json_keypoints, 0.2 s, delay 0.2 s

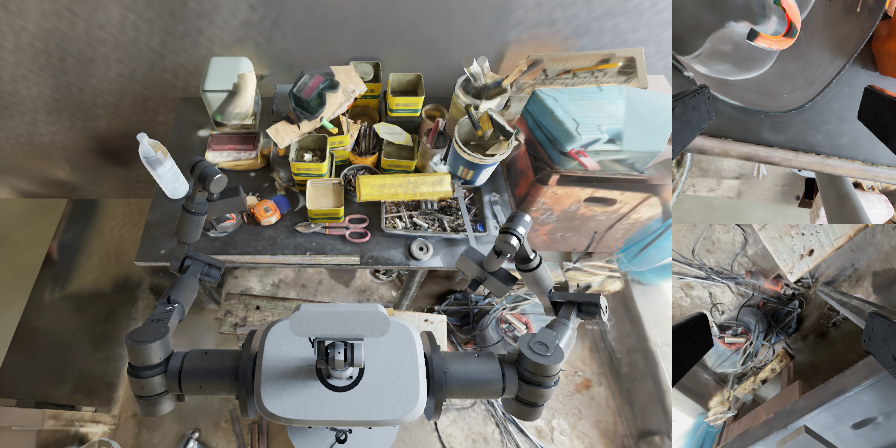R 313 -427 21, -2 -1 -100, 66 75 -2, 94. L 518 384 75, -1 -3 -100, 22 -97 3, 94. Camera -109 -4 1235, 47 2 -88, 1 -100 -1
{"right": {"points": [316.0, -426.1, 140.8, 275.3, -470.0, 22.2, 350.7, -384.8, 19.4]}, "left": {"points": [519.7, 387.6, 195.4, 530.7, 328.4, 76.9, 505.1, 439.5, 74.0]}}

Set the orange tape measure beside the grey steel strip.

{"right": {"points": [316.1, -426.2, 140.8, 275.3, -470.1, 22.2, 350.8, -385.0, 19.4]}, "left": {"points": [587.1, 294.9, 201.0, 618.2, 246.1, 81.5, 554.1, 339.6, 80.4]}}
